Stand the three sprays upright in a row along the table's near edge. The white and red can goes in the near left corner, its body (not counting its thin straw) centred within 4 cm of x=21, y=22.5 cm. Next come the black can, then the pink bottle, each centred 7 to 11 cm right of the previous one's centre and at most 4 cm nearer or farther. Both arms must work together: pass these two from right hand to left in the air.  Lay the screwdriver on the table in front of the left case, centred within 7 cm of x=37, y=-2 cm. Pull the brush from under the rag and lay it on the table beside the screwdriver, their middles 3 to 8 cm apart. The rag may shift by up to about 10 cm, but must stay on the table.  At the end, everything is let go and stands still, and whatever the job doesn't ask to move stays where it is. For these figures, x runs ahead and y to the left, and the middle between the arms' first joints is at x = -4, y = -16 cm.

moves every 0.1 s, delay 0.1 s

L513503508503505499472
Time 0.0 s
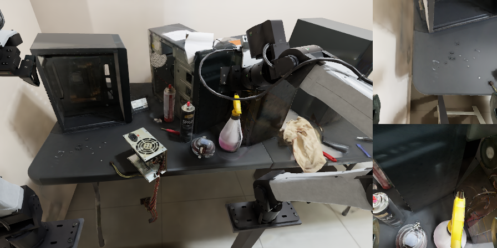C538 R543564388488555583599498516098 L392565363492590543598501518098

L526506515506510498472
L536508522509514497485
L540504525512515496500
L540500528514515496500
L540499529515514496500
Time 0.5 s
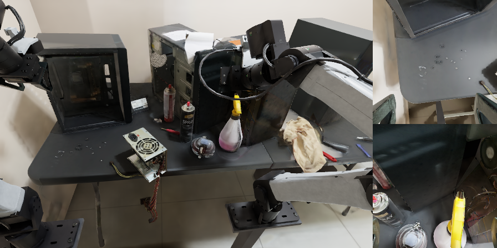C538 R543564388488555583599498516098 L402570368500589547600498503071

L541499530515515495500
L541499530515515495500
L541498531515515495500
L542497531516515495500
L542497531516515494500
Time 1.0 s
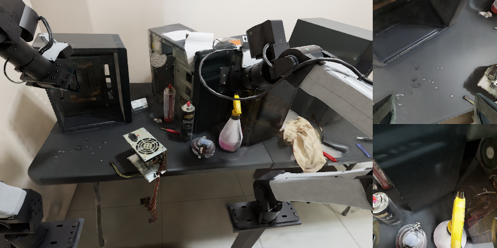C538 R543564388488555583599498516098 L418574378514582555598495482071

L542497531516516494500
L543497531515516494500
L544498532515517494500
R490509495502500500476 L544500532514518495500
R479519490504500501476 L544501532515518495500
